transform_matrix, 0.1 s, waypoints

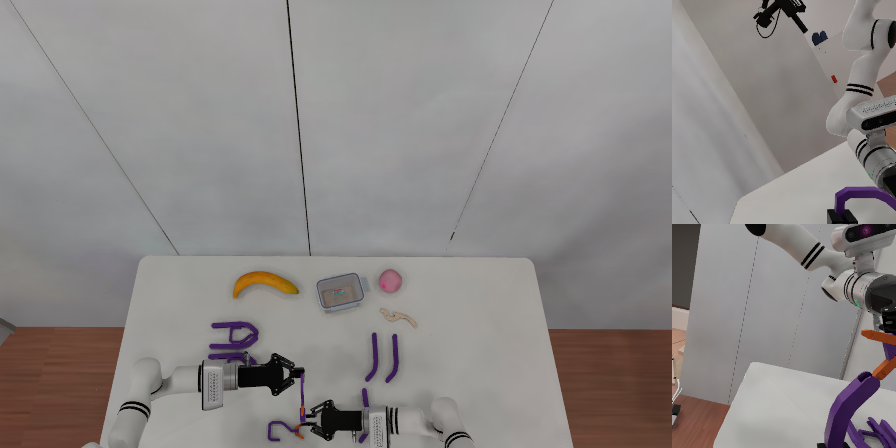R 248 32 104, 5 97 -23, 97 1 25, 12. L 329 46 227, 8 -98 -15, -87 0 -50, 6. Camera 67 -22 1351, 50 -1 -87, -1 -100 1
right matrix: -0.243 0.969 0.052 0.248 0.233 0.006 0.972 0.032 0.941 0.249 -0.227 0.104; gripper: 0.012
left matrix: -0.491 -0.867 0.085 0.329 -0.173 0.002 -0.985 0.046 0.854 -0.498 -0.150 0.227; gripper: 0.006

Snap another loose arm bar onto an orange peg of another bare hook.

right matrix: -0.249 0.967 0.060 0.256 0.237 0.001 0.971 0.031 0.939 0.256 -0.230 0.117; gripper: 0.000
left matrix: -0.492 -0.866 0.090 0.329 -0.180 0.000 -0.984 0.046 0.852 -0.500 -0.156 0.226; gripper: 0.000
